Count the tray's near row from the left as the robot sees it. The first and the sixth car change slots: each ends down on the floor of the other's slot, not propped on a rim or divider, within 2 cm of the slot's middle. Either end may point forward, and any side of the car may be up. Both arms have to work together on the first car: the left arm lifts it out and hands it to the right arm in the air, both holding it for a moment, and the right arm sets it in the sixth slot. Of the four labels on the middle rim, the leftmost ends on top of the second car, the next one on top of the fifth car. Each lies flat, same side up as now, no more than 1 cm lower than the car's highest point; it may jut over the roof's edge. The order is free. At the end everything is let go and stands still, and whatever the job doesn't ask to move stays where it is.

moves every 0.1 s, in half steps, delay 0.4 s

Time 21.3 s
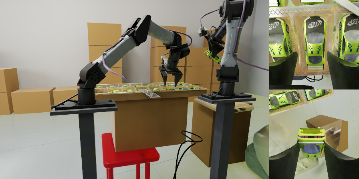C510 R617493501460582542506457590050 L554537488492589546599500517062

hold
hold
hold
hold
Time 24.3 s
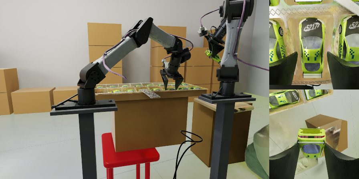C510 R618492501461582542506456590050 L556542489491587548598500518055

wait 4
L506476506501500497490
L515456512504500494490
L518434515506500492490
L517418513507500489490
L510404511507500489490
L504396507509500489490
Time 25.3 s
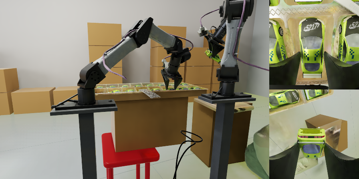C510 R618492501461582542506456590050 L555542489491587548598501518049

L503386508510500486490
R489504499494506502490 L481386500509500489490
R478508499490510501490 L461380497509500489490
R475512496488514502490 L454384490508500491490
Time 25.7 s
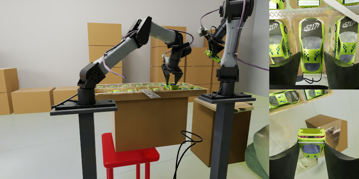C510 R618492501461582542506456590050 L556534489491587548598501518049

R466518493483520506490 L435406488508500491490
R461526490477524508490 L421434491510500492490
R456536488472528510490 L408450491510498492490
R470536485475526507490 L433450495508500493490
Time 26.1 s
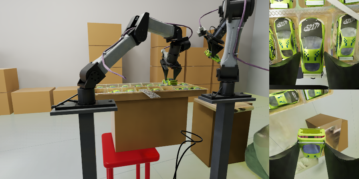C510 R616492502462582542507457590050 L552526487491587548598501517049

R471540483473528507490 L435450495510500492490
R466544482470528506490 L430454494512500492490
R458546483468530507490 L413458487511500494490
R470542485472526505490 L434454497510498492490
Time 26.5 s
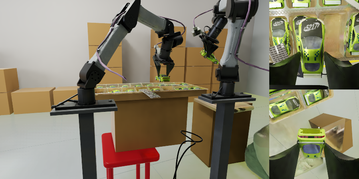C510 R610492503463583541514461591050 L540521483490587549598501518049

R472546486472528503490 L435454497512500492490
R468550486469530502490 L430462494512500492490
R461554484467532503490 L413464487511500494490
R473548484471528501490 L435462495511500494490
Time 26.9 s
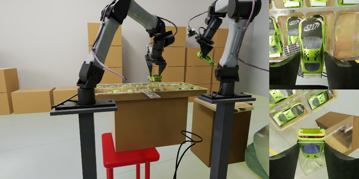C510 R604494502465586538525469592050 L529521481490586550598501518049

R473546484473530501490 L439464494510500492490
R470546485473530501490 L434470491512502492490
R461550486468532500490 L415472487511500494490
R474546486472528499490 L438468492511502494490
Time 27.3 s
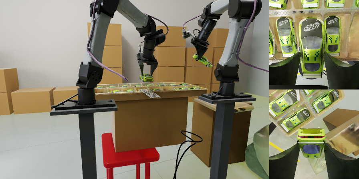C510 R599497502468588534535477591050 L517520478490585552598500519049

R473542488474530498490 L442470492510502492490
R469538489478530497490 L435476490510504492490
R460540488476532498490 L418478484509502495490
R471534491480528498490 L442474490509504495490
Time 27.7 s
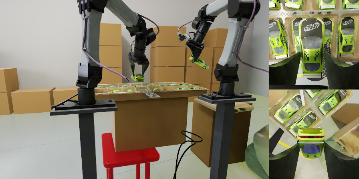C510 R593501501470591529545486588050 L505519476490583554598499520049

R471532491480528496490 L446476491509504495490
R468532492480530496490 L439480489508504493490
R459534493477532495490 L422482482509504495490
R471526495482528496490 L444478490511504494490
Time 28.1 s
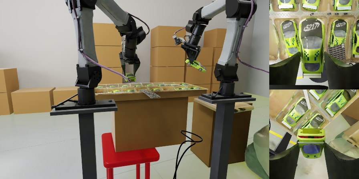C510 R588505500473593525555494583050 L493519473489582556598499521049

R470524498484528495490 L448480490511506494490
R467526496484530495490 L441484488509506495490
R460530495481532494490 L424486482509506497490
R470528493484528495490 L448482490509508497490
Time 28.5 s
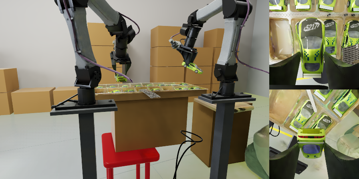C510 R583508499476595519565501576050 L482518471488581557597498522049

R468526494485530494490 L450488490509510497490
R462528494483532493490 L446496489507510496490
R456532494482532491490 L433502483508508497490
R450540490478540491490 L459520493508510497490
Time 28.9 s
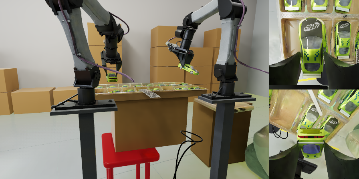C510 R577511499479597515573505568050 L470518468487580559597498524049

R443542488475546489490 L487540498505514496490
R439544487475550488490 L502546499501512496490
R438546485474554486490 L506542498501510496490
R444550483476552485490 L505522502502506495490
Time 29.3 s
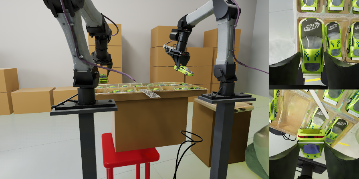C510 R571514499482598511581509557050 L459520466486579560597498525049

R452552485480546486490 L505506502503504497490
R466544486485536486490 L504494507505502496490
R482544489490524489490 L504490507507502496490
R491542492492516490490 L504490507507502496490
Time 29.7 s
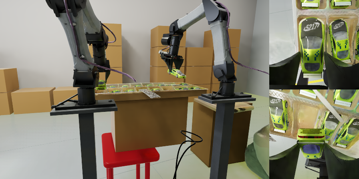C510 R561519499487599503592511538050 L457528465489580559598498521049

R499544492495510491490 L504490507507502496490
R504548486492506490490 L504492505505502496490
R508544480492504488490 L501492504
R511546475490502489490 L501492504
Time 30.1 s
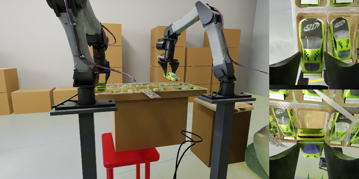C510 R555524498490599499597510522050 L457529465489580559598498521049

R509546478490502489490 L501494502
R509548478490502489490
R511548477490502489490
R511546475490502489490
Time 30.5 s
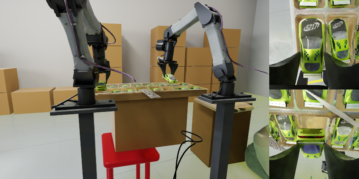C510 R554527499489599501597510520050 L458528465491579560598496520049

R511540475490500489490
R511534475490500489490
R511532475490500489490
R511532475490500489490
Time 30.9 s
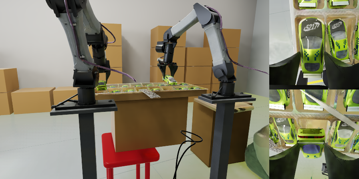C510 R554529500489599501598510519050 L458528465491579561598496520049

R511532475490500489490
R510526480492502490490
R507514489496502495490
R503504497
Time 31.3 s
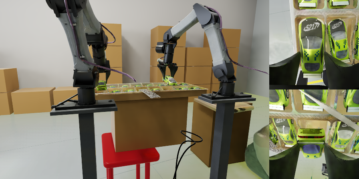C510 R554530499490599501598510520050 L458528465491579561598496520049

hold
hold
hold
R499504498498498501490 L498502501
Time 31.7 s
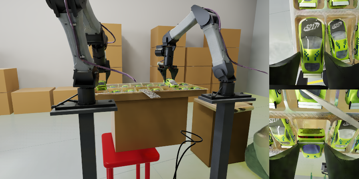C510 R555533497494600497598507519050 L458528465491579561598496520049

R499508496496496501490 L496506499498496501490
R497518499496496499490 L496518501494496502490
R497526499494496500490 L496528501490496501490
R496532499494496500490 L496542501486496503490
R496534499494496500490 L498546501485496501490
R498532501493496498490 L497546499485496501490
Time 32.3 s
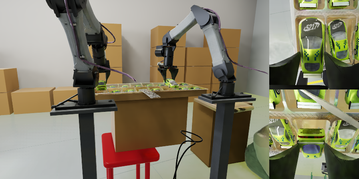C510 R555534496494600497598506519050 L458528466491579561598496520049

R497528499495496498490 L496544495485496501490
R496524501496496499490 L496538495486496503490
R494512502 L497530492490496501490
R496510501 L498526494490496501490
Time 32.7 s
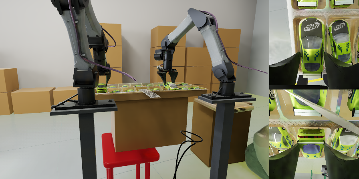C510 R555540497496600494598505518050 L458533467491582557598497520049

R494510502 L499524496492496501490
R496516501496496501490 L498528494490496501490
R497518499494496500490 L497526497492496501490
R497516499496496501490 L497524497492496501490
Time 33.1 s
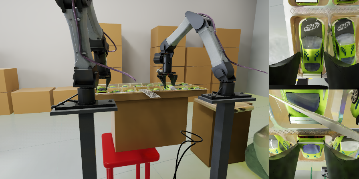C510 R555543496498600491598503518050 L458537467490584553598498521049

R495506504 L499518496494496502490
R495500504501496504490 L499514496494496502490
R495498504 L499510496
R495498504 L499510496
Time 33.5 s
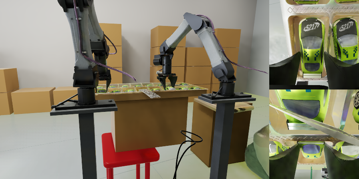C510 R555546496499599490598503518050 L458540467490586550598499521049

R495498504499496504490 L499508496
R495498504499496504490 L499508496
R495498504 L499506498
R497500503
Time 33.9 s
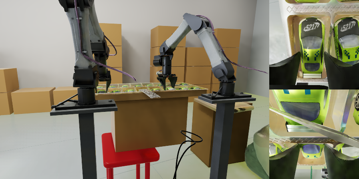C510 R555547496499599489598502518050 L458541467490586549598500521049

R498500505
R498498505
R498500505
R498500505
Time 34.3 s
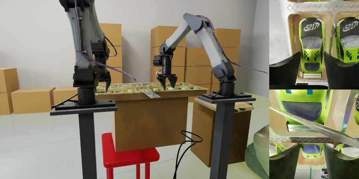C510 R555547496499599489598503519050 L457542467488587548597501522049

R495498504
R495498504501500502514 L501498502500500500514
R497498503501500502511 L501498502502500499513
R499498503500500500508 L501498502502500499511
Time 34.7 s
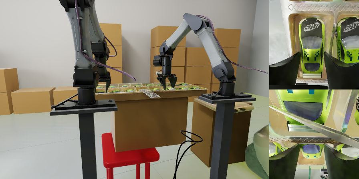C510 R555547496499599489598503521050 L457542467488587548597501523049

R501500497
R492468509505502502500 L503464514508500499500
R486436522511502507500 L503428528516500499500
R487420519513502506500 L503408527516500499500
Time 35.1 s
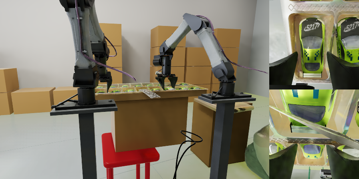C510 R554547497498599490598504521061 L457542467488587547597501523061

R493412511511502507500 L502406518515500499500
R499396504510502505500 L511418513499496496500
R503384503510502505500 L520424516489494493500
R522390501515502506500 L539448540487486486500
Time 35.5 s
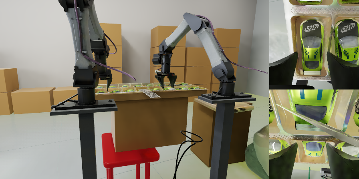C510 R553543499497600491598505521061 L457537468488586550597500523062

R540402499519502506500 L553480550485480482500
R547424495518502502500 L552502541483480482500
R564438497522502501500 L553504537483478481460
R583454495523502499500 L554500541483476481460
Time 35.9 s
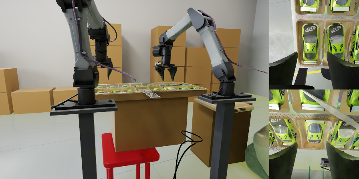C510 R553528498496600492597506521061 L459521472489587548597498526062

R589460499525500498500 L555500543485476480475
R590456505529500499500 L559502541483476481500
R590458503529498499500 L560504539480474479500
R587462502529498499500 L558504539483476481500
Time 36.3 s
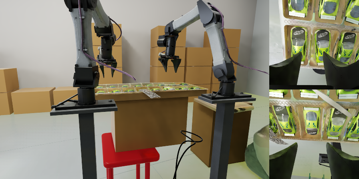C510 R560518498492600501598508521061 L467522480491592537593495537022

R587462502529498499500 L560504539481474481500
R589462501529498499500 L560504539479474482500
R587464500527498497500 L560504541482474483500
R559478494518498496500 L562516538478474484500
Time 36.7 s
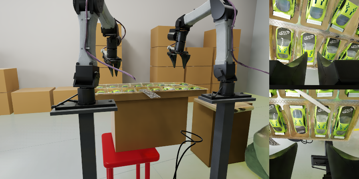C510 R571512500489598514598508520061 L474522487493596528588492547019

R531492492509496497500 L560524532476474485500
R515504488 L548526524481478487500
R513504489 L531534504486486490500
R511502490 L518534492489492493500
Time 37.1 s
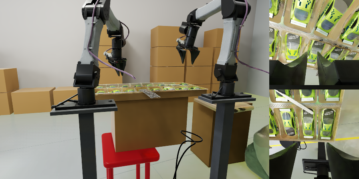C510 R584505502487595529598507520061 L481522495497598518580492559019

R511500490 L512536485490496495500
R508498491 L508542480489498498500
R507498496 L505544477487500498500
R504500499 L505544477487500498500
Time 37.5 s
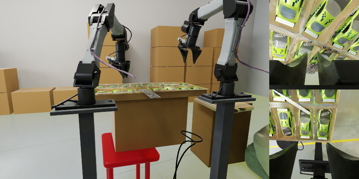C510 R586505502488594530597506523061 L487526499500599510573493567019

L506542481489502498500
L506542479489502499500
L506542479489502499500
L506538479489502499500
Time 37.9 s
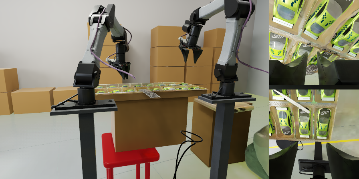C510 R586504501487594531597506523061 L487528499500600510573493568019

L504532480489502499500
L504526480491502499500
L504524480491502499500
L504524480491502499500
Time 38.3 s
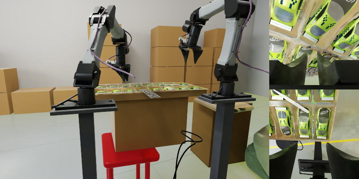C510 R586505501488594531597505522061 L488531499500600509573493568019

L504520480491502499500
L506516485493500498500
L505512490
L502508495
